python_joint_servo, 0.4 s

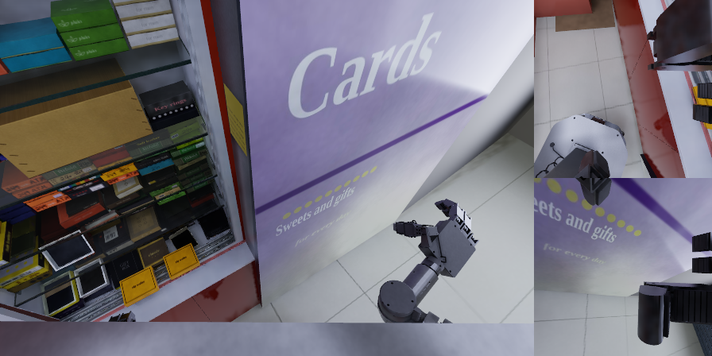R joints -107 91 -132 86 70 96 133, 430 -442 467, 71 18 -68, -21 98 5, 124, tips -60 -28 152, -103 -170 146, -79 -191 142, -6 -90 64. L joints -81 -71 -14 65 66 -83 54, 141 403 214, -29 -19 -94, 57 76 -33, 129, tips -61 47 147, -95 192 126, -74 219 119, -11 105 33. Torso joints 482. Base. Head 0 50. Camera 61 1 1125, 64 0 -77, 0 -100 0
right.servo_j([-1.859, 1.581, -2.310, 1.504, 1.218, 1.671, 2.324])
right.gripper.move(0.124)
right.move_thumb(-0.060, -0.028, 0.152)
right.move_index(-0.103, -0.170, 0.146)
right.move_middle(-0.079, -0.191, 0.142)
right.move_ring(-0.006, -0.090, 0.064)
left.servo_j([-1.406, -1.235, -0.250, 1.129, 1.149, -1.441, 0.948])
left.gripper.move(0.129)
left.move_thumb(-0.061, 0.047, 0.147)
left.move_index(-0.095, 0.192, 0.126)
left.move_middle(-0.074, 0.219, 0.119)
left.move_ring(-0.011, 0.105, 0.033)
torso.move(0.482)
base.move(0.000, 0.000, 0.000)
head.move(0.000, 0.878)

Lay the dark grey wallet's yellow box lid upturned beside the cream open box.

left.move_thumb(-0.062, 0.047, 0.147)
left.move_ring(-0.011, 0.105, 0.032)
base.move(0.016, -0.011, -0.029)
